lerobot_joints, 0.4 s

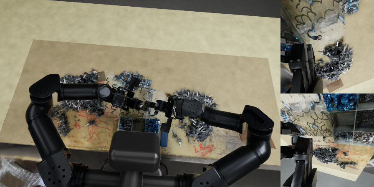R joints -94 -58 125 -121 36 -6 6, 390 -48 169, 27 76 -60, -9 63 77, 25. L joints -89 39 -110 -109 144 26 23, 365 -32 164, 3 -63 -77, -36 -73 58, 14. Camera 29 -14 1200, 38 1 -93, 9 -100 2
{"right_j1.pos": -93.8, "right_j2.pos": -57.8, "right_j3.pos": 124.5, "right_j4.pos": -120.6, "right_j5.pos": 35.7, "right_j6.pos": -6.0, "right_j7.pos": 6.2, "right_grip.pos": 23, "left_j1.pos": -89.4, "left_j2.pos": 39.4, "left_j3.pos": -110.2, "left_j4.pos": -108.9, "left_j5.pos": 144.1, "left_j6.pos": 26.1, "left_j7.pos": 22.6, "left_grip.pos": 14}

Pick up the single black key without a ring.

{"right_j1.pos": -93.8, "right_j2.pos": -57.8, "right_j3.pos": 124.5, "right_j4.pos": -120.5, "right_j5.pos": 35.8, "right_j6.pos": -6.0, "right_j7.pos": 6.3, "right_grip.pos": 0, "left_j1.pos": -89.2, "left_j2.pos": 39.2, "left_j3.pos": -110.3, "left_j4.pos": -108.8, "left_j5.pos": 143.8, "left_j6.pos": 25.8, "left_j7.pos": 22.7, "left_grip.pos": 0}
